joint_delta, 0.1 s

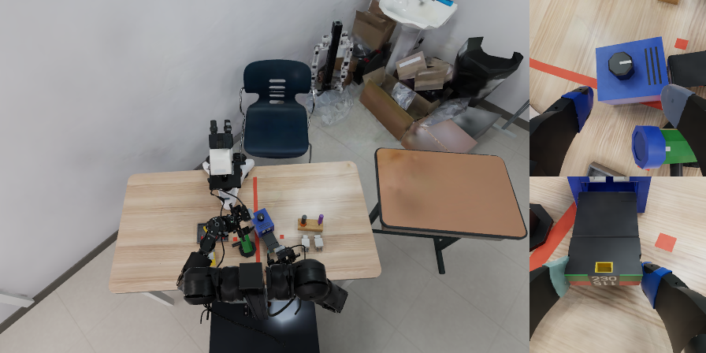R joints -5 28 -55 72 34 -20 31, 227 -73 29, 82 36 -45, 40 -92 -1, 54. L joints -18 -22 26 90 -12 -44 32, 328 23 154, 40 -65 -65, -92 -34 -22, 56. Camera -182 -38 1380, 51 0 -86, -4 -100 -2

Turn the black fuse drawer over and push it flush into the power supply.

R504500500496498503500459 L427532522417387511603499
